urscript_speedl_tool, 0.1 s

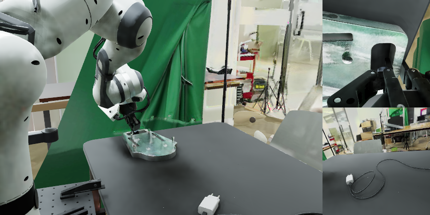R -113 440 1159, 19 94 28, -52 -15 84, 17. Camera 457, 0 27 96, 100 0 0

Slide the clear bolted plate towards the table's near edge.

speedl(in_tool([0.133, -0.010, -0.047, -0.23, 0.11, -0.65]), a=5)
rq_move(255)
